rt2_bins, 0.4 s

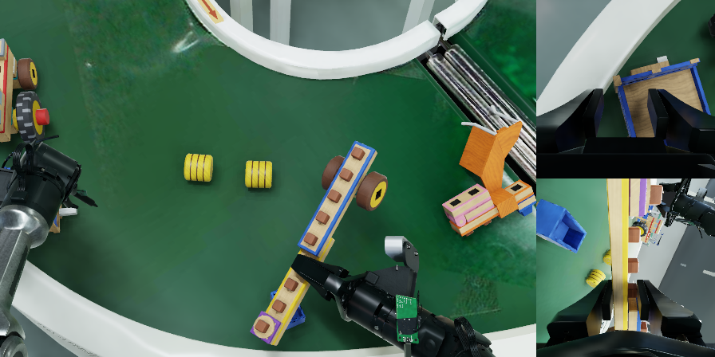R 317 36 119, 41 87 -27, -18 37 91, 27. L 321 463 80, 3 52 -86, 100 5 6, 41. Camera 10 22 1019, 42 9 -90, 20 -98 0

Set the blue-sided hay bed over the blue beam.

0 128 128 128 128 128 128 255 128 128 128 127 127 129 255
